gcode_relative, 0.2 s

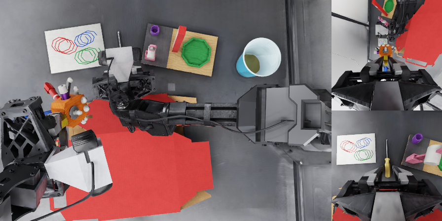R 160 41 19, 59 8 -81, 13 -99 0, 29. L 15 132 324, 50 -11 -86, -86 -18 -48, 12. Camera 1 -9 867, 6 -7 -100, -2 -100 7

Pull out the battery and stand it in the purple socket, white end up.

T1 G91 G1 X-4.5 Y0.5 Z23.7 A1.0 B1.2 C-1.4 S30.1
T2 G91 G1 X0.5 Y0.0 Z0.3 A0.0 B0.0 C0.0 S0.0
